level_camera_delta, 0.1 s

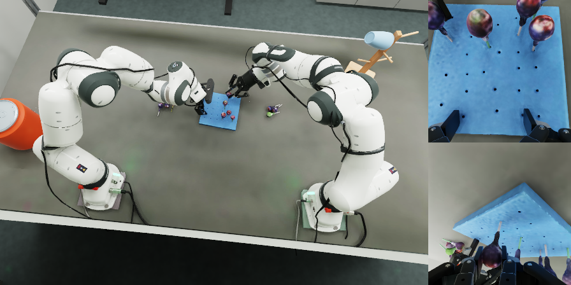R 98 1136 682, -71 65 -27, 51 21 -84, 27. L -21 1188 634, 37 93 -5, -14 0 -99, 85. Camera 1206, 2 94 34, 100 -2 0

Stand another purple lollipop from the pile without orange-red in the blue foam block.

R499503500500501500477 L498500501500500500499
